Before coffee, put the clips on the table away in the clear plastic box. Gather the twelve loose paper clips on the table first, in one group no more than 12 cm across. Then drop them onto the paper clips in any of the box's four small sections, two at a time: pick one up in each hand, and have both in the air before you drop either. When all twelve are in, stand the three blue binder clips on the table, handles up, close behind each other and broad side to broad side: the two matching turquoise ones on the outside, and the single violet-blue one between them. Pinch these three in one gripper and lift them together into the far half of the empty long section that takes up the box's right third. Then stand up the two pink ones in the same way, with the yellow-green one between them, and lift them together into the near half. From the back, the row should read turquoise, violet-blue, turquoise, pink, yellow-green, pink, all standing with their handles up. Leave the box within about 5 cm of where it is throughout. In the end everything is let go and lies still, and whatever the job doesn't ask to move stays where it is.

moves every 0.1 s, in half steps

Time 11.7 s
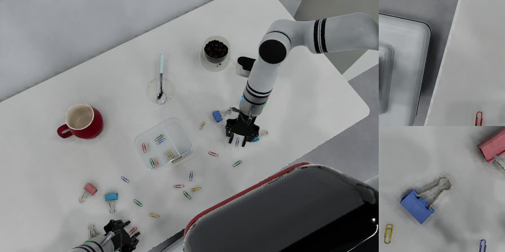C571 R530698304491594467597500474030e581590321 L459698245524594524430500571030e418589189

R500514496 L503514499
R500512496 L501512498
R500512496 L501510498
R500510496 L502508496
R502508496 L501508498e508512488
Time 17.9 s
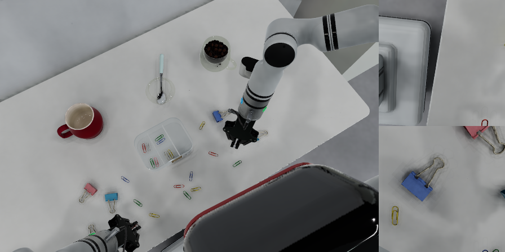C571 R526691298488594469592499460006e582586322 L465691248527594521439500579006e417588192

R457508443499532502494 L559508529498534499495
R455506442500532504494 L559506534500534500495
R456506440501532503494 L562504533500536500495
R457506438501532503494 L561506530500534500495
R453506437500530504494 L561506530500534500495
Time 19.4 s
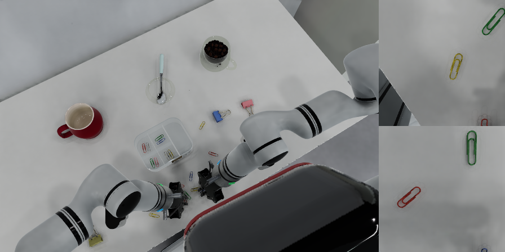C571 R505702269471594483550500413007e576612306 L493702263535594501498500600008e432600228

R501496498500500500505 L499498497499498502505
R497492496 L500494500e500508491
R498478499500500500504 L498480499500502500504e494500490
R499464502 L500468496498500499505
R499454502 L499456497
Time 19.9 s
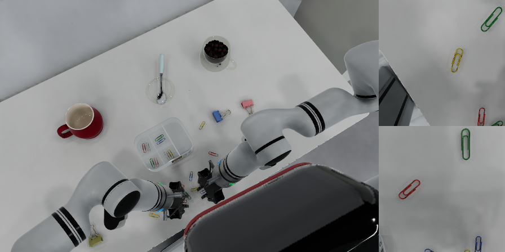C571 R505698268471594483550500413016e575611306 L493698263535594501497500600017e432599227

R500452504 L496452500
R500472504 L496472500
R501492503 L496492500
hold
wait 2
R515500514500498500505 L475502496500514500500
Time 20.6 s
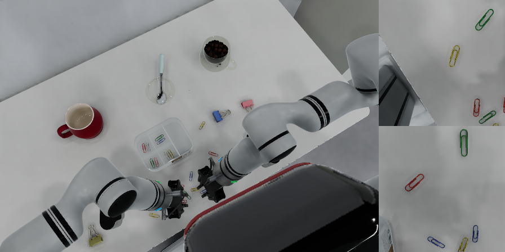C571 R505692269471594483550500414017e576609309 L493692262535594500500500600018e429595227

R531502527500498500505 L451502496500528500500
R548504542500498500500 L433504500499530502500
R557504546500496500500 L436502499499530502500
R541504534 L458500499500516500500
R541504534 L461500498500518500500
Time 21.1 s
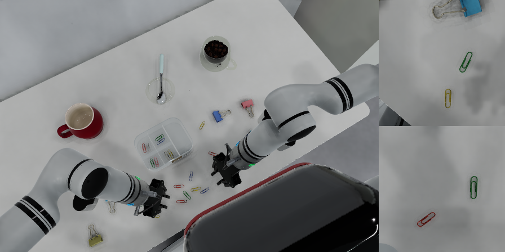C571 R515692277471594482553500415021e587602312 L480692262534594492525499597018e427591227

R544500533499496502500 L453502495500526500500
R543504535 L458504499499516502500
R534502530 L462502499499516502500
R529502523498498499500 L463500497500520500500
R530504524 L462500499499516502500
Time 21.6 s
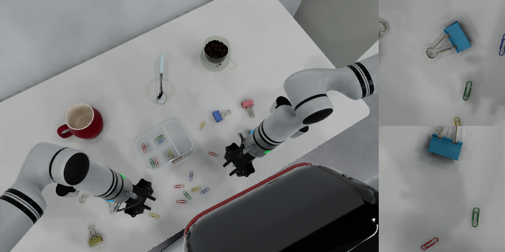C571 R523693284471594481556500417021e595595314 L470693261531594486543499590018e426590228

R521502520 L473502500497512501500
R515502514 L479500501500510500500
R513502511 L485500499500508500500
R510502507 L484502496500508500500
R510502507 L485502499500508500500
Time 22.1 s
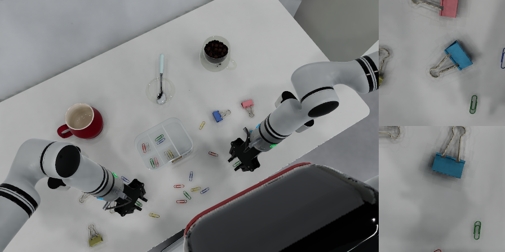C571 R527693287471594481556500417021e597592315 L465693261529594483552500586018e426589229

R510502507 L487500500500506500500
R510502507500498500500 L487500500500506500500
R506500505 L487500498498506499500
R504500504 L493500501
hold
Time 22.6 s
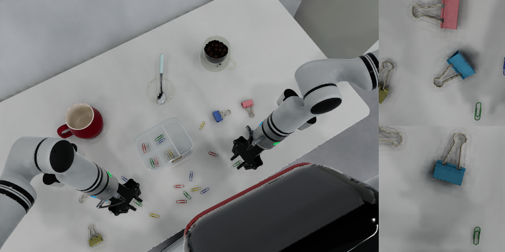C571 R528693288472594480556500417021e598591315 L462693261528594481555500583018e427589230

hold
hold
hold
R502522501 L500522500
R502542501 L502544501
R500544496 L504548497
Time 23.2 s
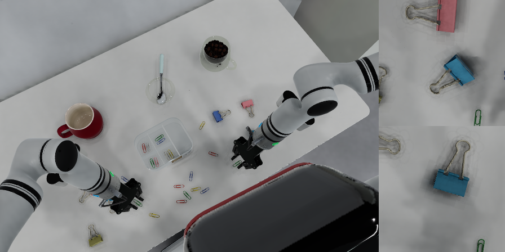C571 R529698289472594481556500417021e598593314 L462698261529594481556500583018e429592230

R496534494 L503538495
R496520496 L500524496
R496512496 L500516496
R496506496500502500496e504514488 L500510496
R497506496e504514488 L498508495
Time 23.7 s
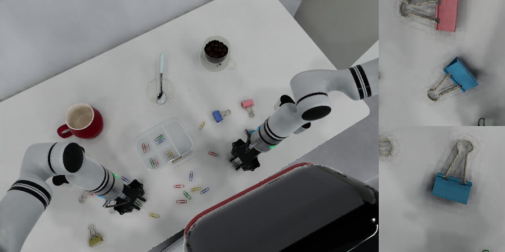C571 R529702289472594481556500417020e597596312 L463702261529594481555500583018e431595231

R498506495500500500492 L498508495499500502495
R497506496500500500495 L498508495499500502495
R499506497500500500493 L500508496500500500492
R500506496500500500495 L497508496500500500495
R502504496500500500489 L497506496500500500489
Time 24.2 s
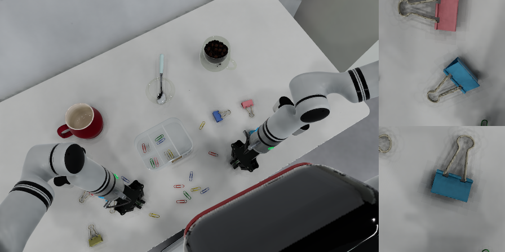C571 R528703288471594481556500417007e597597312 L463703261529594481556500583007e431595231

R503504499500500500492 L497504496499500502492
R503482499500500500494 L497482496499500502495
R503460499499500497494 L497460496499502502495
R501436503500498500494 L494438499502502501495
R499426506 L493426501
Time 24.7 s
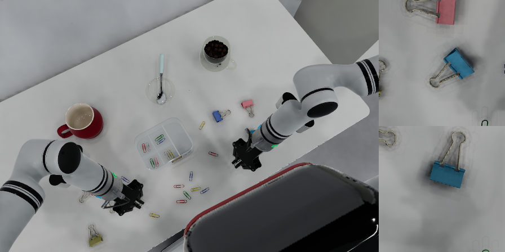C571 R528694287471594480556500417006e599594313 L464694260529594481556500583006e428591230

R504454506 L491452500
R504486506 L491484500
hold
hold
hold
R479504489500508500494 L528506498499488502495
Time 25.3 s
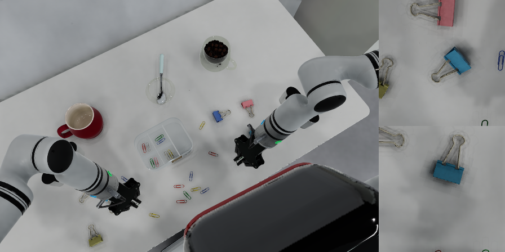C571 R528691288472594482555500416006e599591314 L464690261528594482554500584006e426588229

R459510479500514500494 L557512497499478502495
R439508465499514502494 L577512494501478498495
R436508463499516502494 L575510493501476498495
R442504469501514503494 L563508494501480498495
R442506469501514503494 L563510495501480498495
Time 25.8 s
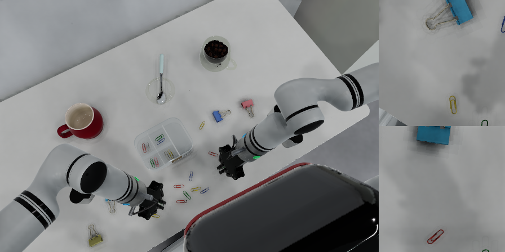C571 R516693282470594486541500409006e590603310 L480692260532594488533500594006e427591229

R440510468499516502494 L569512496500478500495
R443510467499514502494 L565510495501482498495
R453520474499512502494 L563518495501482498495
R456530476499514502494 L563532495500476500495
R470526480500510500494 L552526495501484498495
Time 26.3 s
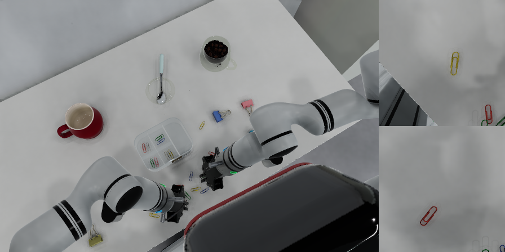C571 R505698277468594491529500404006e581613304 L495697259533594495513501599006e432597230

R482522482 L531526495
R492526494 L514534498500498500495
R496520496 L508526497
R497510496 L505512498
R497502496499502502514 L501504498500500500514
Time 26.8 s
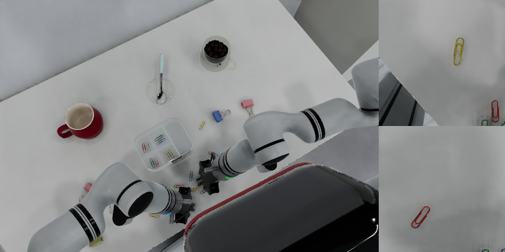C571 R503702276468594491528500404006e579615301 L498702259534594496511500599006e435601230

R498500499499502502507 L499502497500500500508e502512487
R499496497500500500505 L501498498500500500505e502512487
R499492497 L503496499
R498478499500500500504 L502478501500500500504
R496464500 L499464502500500500505
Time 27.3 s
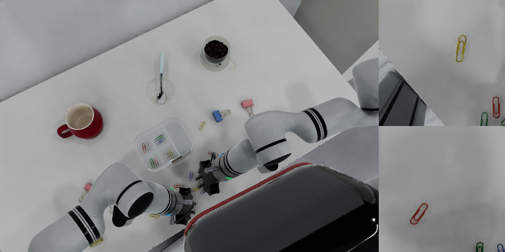C571 R503699275467594491527500404016e579615301 L498699259534594495511501599016e435601228

R499454502 L496454503
R501452503 L495452502
R501472503 L496470503
R501492503 L496490504
hold
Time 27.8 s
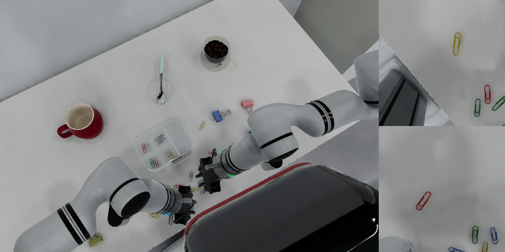C571 R503692275467594491527500404017e579613304 L498692259534594496511501599018e432598229

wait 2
R500494527500486500505 L472500511502506501500
R501490552500472500505 L450502520503514504500
R500492572502470501500 L430504528503516508500
R501494565500472500500 L430500528503516508500
R500494554500480500500 L441500524502512505500
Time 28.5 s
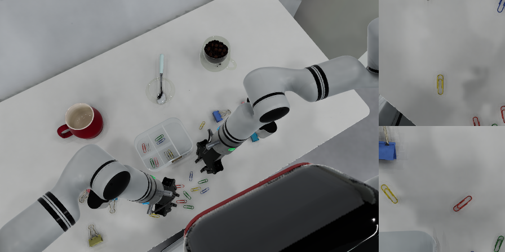C571 R504691285470594483548500412021e579603313 L487692263530595494524499597018e430594230

R498496553502480501500 L441502524500514504500
R500498554500474500500 L436502526502516505500
R498498553500480500500 L441500524502512505500
R496498552500480500500 L442500522502514505500e497480514
R499502551500476500500 L436500526502518505500
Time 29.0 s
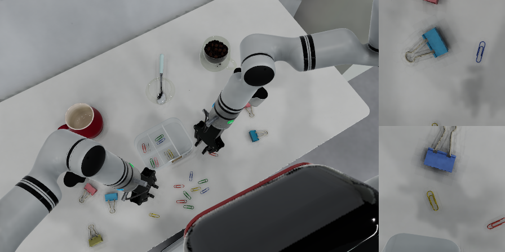C571 R504691297474594477566500425021e576596318 L472693269525596491538499592018e429590233

R498502548500480500500 L441500524502514505500
R499502542498482499500 L450500520500510504500
R499504538498482499500 L456502516500510504500
R497504532500484500500 L462502517500508504500
R496504521500486500500 L472500511501508503500
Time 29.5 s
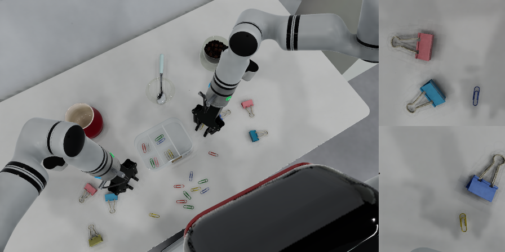C571 R505692310480594474580500440021e570594320 L458693274519598489549500587018e430588236

R495502511498492499500 L485500508
R496502509498492499500 L488500505500504500500
R496504512499490502500 L488500505
R498504513499492502500 L489500504500502500500
R500504509498494499500 L491500504499504502500
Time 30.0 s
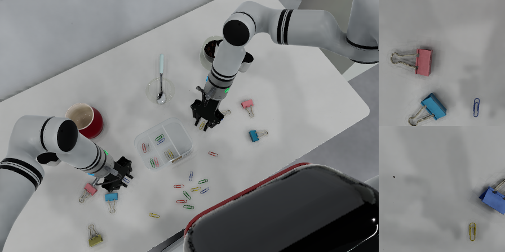C571 R505692314482594472584500446021e566594319 L455693276518598489552500585018e431588236

R497502510498494499500 L491500504
R496502509500494500500 L493502505
R497504510500494500500 L491502504500502500500
R498502504 L496500503
hold
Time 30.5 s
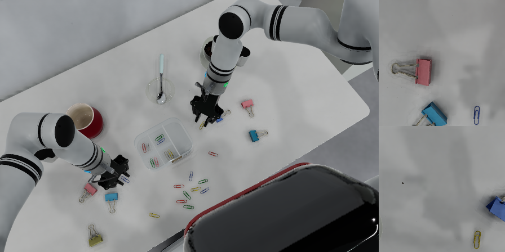C571 R505693317483594471586500450021e563594319 L452693277517598489554500584018e432588237

R496500494
R497500496
R497500496
hold
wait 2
R500522500 L501522498
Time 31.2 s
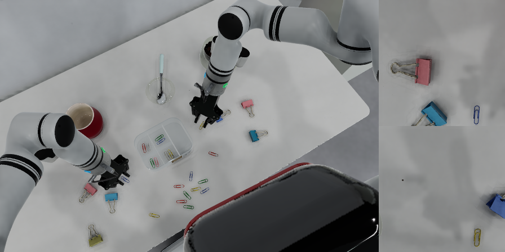C571 R504693316483594471587500450021e562594318 L453694277517598489554500584018e432588237

R500544500 L501542498
R500546496 L500546496
R499536493 L500540496
R499522497 L499526497
R498512499 L499514497
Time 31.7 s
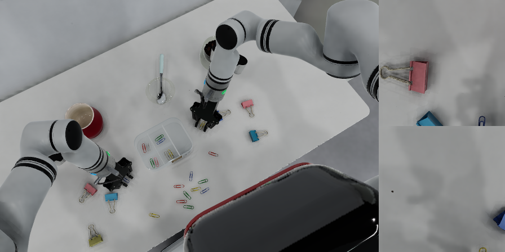C571 R505702316483594470587500450021e558598315 L453702277518598489554500584018e436593238

R496506500499498502495 L496508498
R498506499500498500495 L496508498
R499506497500500500492 L498508499500500500495
R501506498500500500495 L499508497500500500495
R502506501500500500493 L499506497500500500492
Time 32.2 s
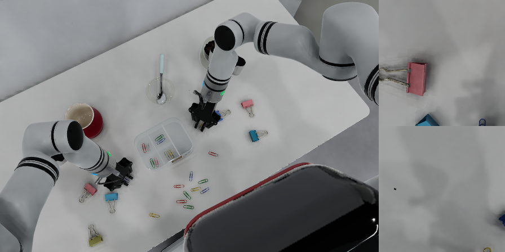C571 R504703316483594470587500450012e557599314 L453703277518598489554500584013e437594239

R503506499501500498495 L497506496499500502495
R504506500501500498489 L496506496499500502489
R504506500501500498492 L496504496499500502492
R504482500500500500494 L496482496500500500495
R506460501500500500494 L496460496500500500495
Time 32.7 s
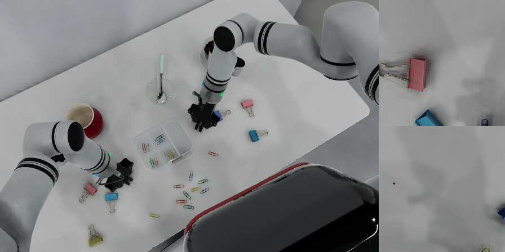C571 R503700314482594469587500450006e558598315 L454701276518598489554500584006e436593238

R507438508503500499494 L491436500499500502495
R511428514 L490424502
R507454513 L493450505
R507486513 L494482504
R504500504
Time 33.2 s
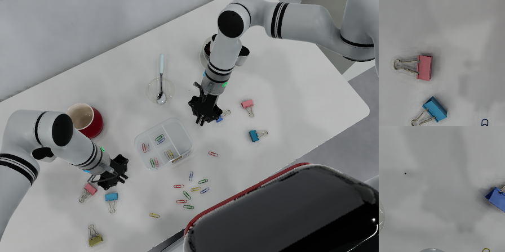C571 R504690315483594470587500450006e563593320 L453691276517598488554500584006e431586237

R503500504
R504500504
R503500504
R503502504
hold
hold
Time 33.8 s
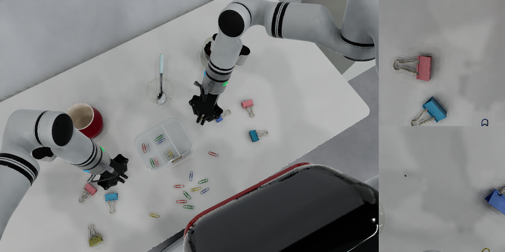C571 R504690316483594471587500450006e564593320 L453690276517598488554500584006e430586237

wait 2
R499498479500506500494 L520498501500484500495
R499496462500512500494 L541494503500468500495
R500492442499516502494 L549494504503466499495
R502492438502520501494 L546496503502464501495
R502496461502512501494 L525498499500480500495
